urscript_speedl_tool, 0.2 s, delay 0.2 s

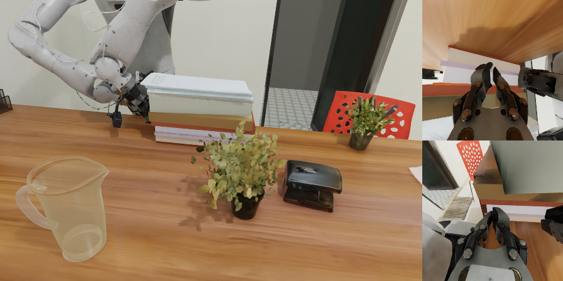R -163 448 1027, 97 23 -6, -6 0 -100, 0. L -191 446 923, 54 82 16, -37 6 93, 0. Camera 498, 2 50 87, 100 -4 0

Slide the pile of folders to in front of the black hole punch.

speedl(in_tool([0.006, 0.004, 0.023, 0.00, 0.00, 0.00]), a=5) # right
rq_move(255) # right
speedl(in_tool([-0.017, -0.014, 0.010, 0.00, 0.00, 0.00]), a=5) # left
rq_move(255) # left
